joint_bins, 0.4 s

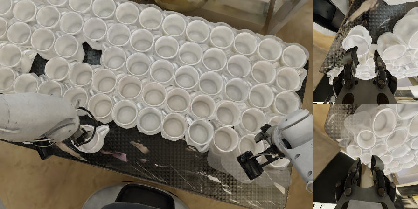R joints 62 -71 -85 -107 -66 -35 -20, 385 -284 207, 0 0 -100, 69 73 0, 30. L joints -51 -66 85 -124 153 -3 19, 286 276 127, 0 0 -100, 71 70 0, 44. Camera 236 8 1144, 18 5 -98, 26 -97 0

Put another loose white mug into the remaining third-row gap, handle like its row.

128 128 128 128 128 128 128 65 148 125 124 137 127 120 122 94
